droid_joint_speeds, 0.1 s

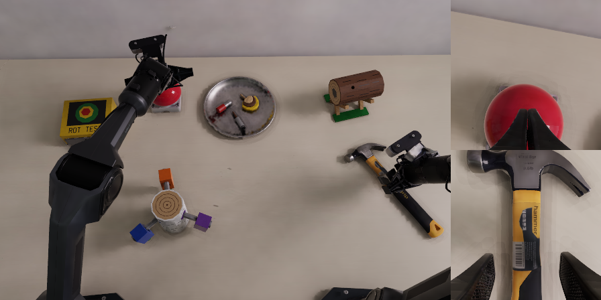R joints -40 106 -53 33 39 -89, 323 -415 40, 31 22 -93, 54 -84 -2, 51. L joints -20 137 -116 21 46 -40, 574 162 109, 57 9 -81, 17 -98 1, 0. Camera 1 1 876, 43 0 -90, -2 -100 0

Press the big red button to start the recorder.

[0.02, 0.07, 0.05, 0.10, -0.11, -0.10, 0.48, 0.00, 0.03, 0.05, 0.03, -0.07, -0.04, 1.00]
